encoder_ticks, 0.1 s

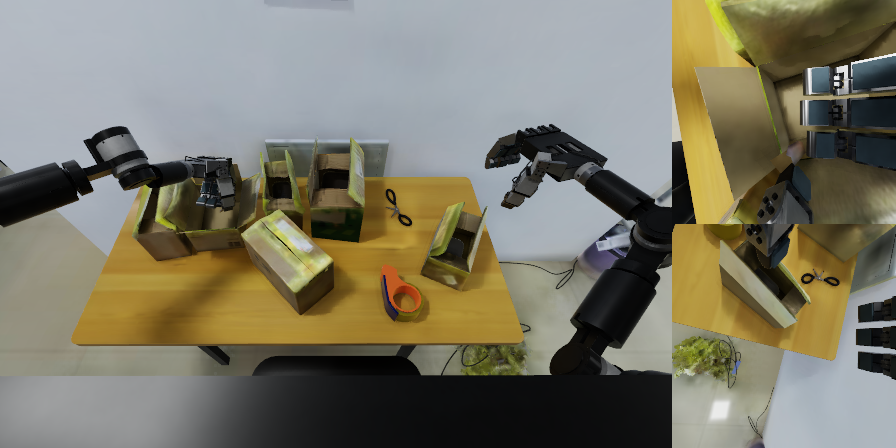R joints 108 -79 -35 -96 51 64 -62, 568 -425 273, -17 7 -98, -90 40 19, 114, tips -111 -40 144, -162 -174 131, -136 -195 131, -109 -214 123. L joints -147 -37 -13 75 -26 -38 120, 612 311 148, -60 -6 -80, 68 49 -55, 16, tips -109 71 127, -94 93 119, -68 108 120, -46 127 114. Torso joints 27. Base. Head 0 54. Camera 42 2 860, 58 0 -81, 0 -100 0
3276,1146,1648,951,2628,2780,1345,114,-111,-40,144,-162,-174,131,-136,-195,131,-109,-214,123,370,1622,1901,2896,1756,1614,3414,16,-109,71,127,-94,93,119,-68,108,120,-46,127,114,27,0,0,2048,2048,2666

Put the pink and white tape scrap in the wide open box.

3276,1146,1648,951,2628,2780,1345,114,-112,-40,144,-162,-174,131,-136,-195,131,-109,-214,123,384,1620,1899,2883,1769,1630,3405,16,-109,71,127,-94,93,119,-68,108,120,-45,127,114,27,0,0,2048,2048,2665
